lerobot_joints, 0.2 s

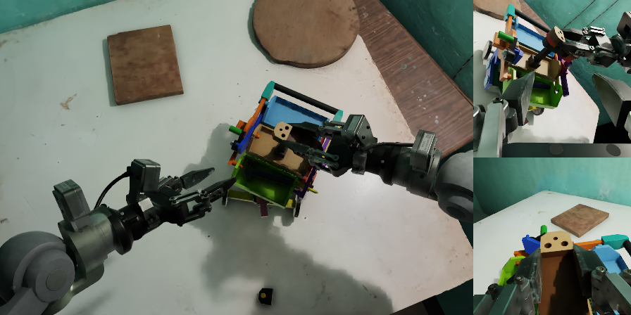R joints 4 35 -54 110 67 -8 -10, 482 69 215, 35 88 -32, 93 -37 -1, 32. L joints -38 15 88 -130 -106 18 15, 385 180 254, 58 -73 -35, -43 -64 64, 59. Camera 183 140 922, 33 2 -94, 6 -100 0
{"right_j1.pos": 3.7, "right_j2.pos": 35.5, "right_j3.pos": -54.4, "right_j4.pos": 110.2, "right_j5.pos": 67.2, "right_j6.pos": -8.5, "right_j7.pos": -10.0, "right_grip.pos": 37, "left_j1.pos": -38.5, "left_j2.pos": 14.9, "left_j3.pos": 88.4, "left_j4.pos": -129.6, "left_j5.pos": -106.2, "left_j6.pos": 18.4, "left_j7.pos": 15.4, "left_grip.pos": 67}

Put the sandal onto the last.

{"right_j1.pos": 3.8, "right_j2.pos": 35.6, "right_j3.pos": -54.2, "right_j4.pos": 110.1, "right_j5.pos": 67.3, "right_j6.pos": -8.6, "right_j7.pos": -9.9, "right_grip.pos": 0, "left_j1.pos": -38.5, "left_j2.pos": 14.9, "left_j3.pos": 88.4, "left_j4.pos": -129.6, "left_j5.pos": -106.2, "left_j6.pos": 18.4, "left_j7.pos": 15.4, "left_grip.pos": 67}
